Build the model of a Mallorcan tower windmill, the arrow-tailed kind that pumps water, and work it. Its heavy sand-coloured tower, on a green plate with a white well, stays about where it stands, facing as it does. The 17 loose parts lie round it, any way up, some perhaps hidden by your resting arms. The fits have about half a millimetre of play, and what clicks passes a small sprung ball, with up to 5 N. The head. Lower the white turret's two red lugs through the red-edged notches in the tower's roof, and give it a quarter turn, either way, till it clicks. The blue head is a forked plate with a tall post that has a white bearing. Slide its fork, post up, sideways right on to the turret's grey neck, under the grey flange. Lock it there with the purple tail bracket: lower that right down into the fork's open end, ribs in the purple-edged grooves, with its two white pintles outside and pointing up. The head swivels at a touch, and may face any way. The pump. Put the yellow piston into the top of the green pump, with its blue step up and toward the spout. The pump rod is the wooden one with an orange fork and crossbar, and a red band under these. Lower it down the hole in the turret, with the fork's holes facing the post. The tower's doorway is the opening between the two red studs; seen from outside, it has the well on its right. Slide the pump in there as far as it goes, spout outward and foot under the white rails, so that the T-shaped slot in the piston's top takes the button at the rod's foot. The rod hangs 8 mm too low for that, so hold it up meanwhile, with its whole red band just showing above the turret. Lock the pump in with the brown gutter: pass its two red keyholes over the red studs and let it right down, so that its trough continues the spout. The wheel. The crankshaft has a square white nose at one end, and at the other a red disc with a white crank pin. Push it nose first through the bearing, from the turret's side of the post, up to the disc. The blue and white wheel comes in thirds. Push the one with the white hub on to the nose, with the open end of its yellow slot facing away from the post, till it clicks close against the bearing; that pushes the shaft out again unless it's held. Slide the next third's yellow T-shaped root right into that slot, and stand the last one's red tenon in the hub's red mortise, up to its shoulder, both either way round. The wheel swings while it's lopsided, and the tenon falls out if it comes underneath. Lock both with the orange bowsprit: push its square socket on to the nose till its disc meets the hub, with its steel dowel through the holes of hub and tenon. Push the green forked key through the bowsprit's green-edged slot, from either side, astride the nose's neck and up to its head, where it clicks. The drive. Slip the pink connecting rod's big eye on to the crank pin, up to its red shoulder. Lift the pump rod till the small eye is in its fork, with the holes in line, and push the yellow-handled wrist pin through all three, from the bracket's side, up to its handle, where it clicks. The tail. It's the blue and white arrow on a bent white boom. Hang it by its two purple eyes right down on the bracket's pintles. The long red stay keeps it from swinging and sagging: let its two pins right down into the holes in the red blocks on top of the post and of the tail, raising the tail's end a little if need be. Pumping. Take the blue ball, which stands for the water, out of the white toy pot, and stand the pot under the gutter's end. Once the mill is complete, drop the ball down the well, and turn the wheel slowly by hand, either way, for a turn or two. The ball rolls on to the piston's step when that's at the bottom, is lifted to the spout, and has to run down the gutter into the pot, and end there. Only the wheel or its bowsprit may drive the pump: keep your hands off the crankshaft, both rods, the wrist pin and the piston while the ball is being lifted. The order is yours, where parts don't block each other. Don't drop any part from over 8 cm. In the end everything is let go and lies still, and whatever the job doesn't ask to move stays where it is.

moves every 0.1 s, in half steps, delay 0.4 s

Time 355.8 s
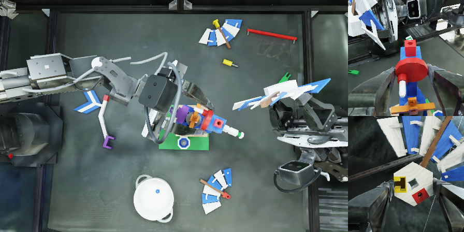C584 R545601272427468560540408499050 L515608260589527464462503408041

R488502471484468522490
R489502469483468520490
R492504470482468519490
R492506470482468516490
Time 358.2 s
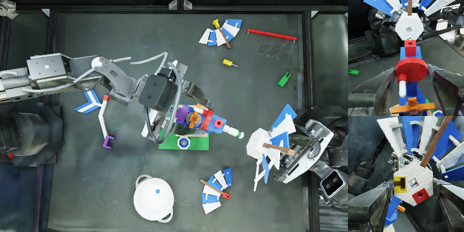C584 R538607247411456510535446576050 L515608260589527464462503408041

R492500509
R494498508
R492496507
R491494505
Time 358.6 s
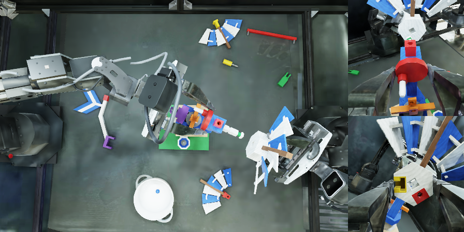C584 R538608246410457509533446577050 L515608260589527464462503408041

R491494508
R491494508
R490494506
R491494505
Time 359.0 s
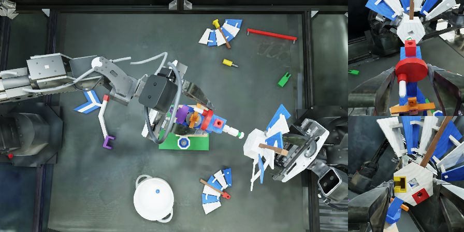C584 R537608247410457509533445577050 L515608260589527464462503408041

R495494504
R498494504
R500494503
R498496501
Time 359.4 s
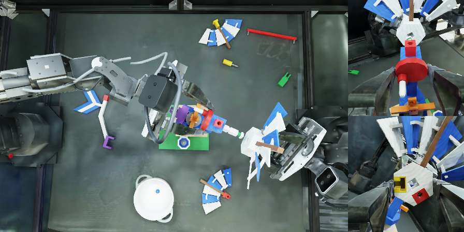C584 R535608248410458509533445577050 L515608260589527464462503408041

R500494503
R498494501
hold
hold
hold
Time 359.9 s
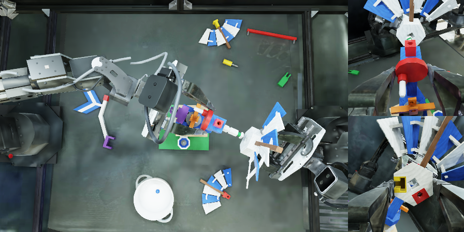C584 R535608248410457509534446577050 L515608260589527464462503408041

hold
hold
hold
hold
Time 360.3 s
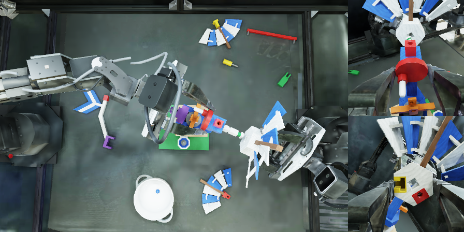C584 R535607248410457510534446577050 L515608260589527464462503408041

R499498496513502494490
R496496490528506484490
R495496486537506478490
R496494483537504478490
R496496483538504480490
R497496481538504480490
R497496484538504480490
R498496486538504480490
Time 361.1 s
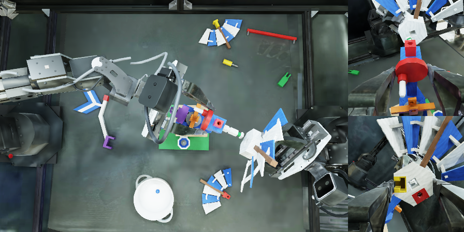C584 R535607247407464507532431565050 L515608260589527464462503408041

R499492487538506480490
R500492484538504480490
R499490480535502480490
R497490481535502480490
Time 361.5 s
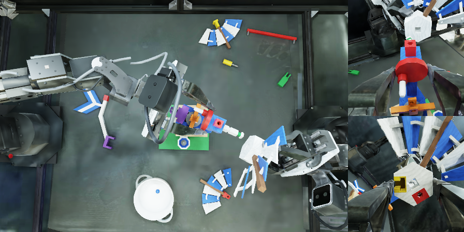C584 R535606244403476502523411540050 L515608260589527464462503408041

R497486476535500480490
R500484473534500481490
R501484470534498481490
R499486469531496481490
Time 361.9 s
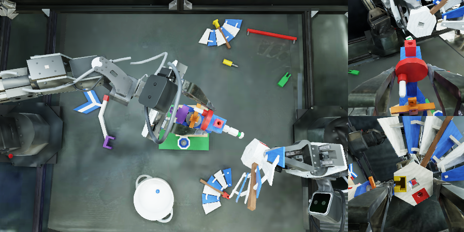C584 R535604242401487500513402514050 L515608260589527464462503408041

R499486472531496481490
R499488472533498480490
R500492473534498478490
R500496476534498478490
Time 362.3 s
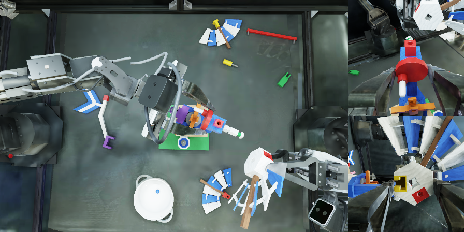C584 R536602237400499499501401489050 L515608260589527464462503408041

R500498482534498478490
R500504484536500477490
R501506489537500478490
R502508490537498478490
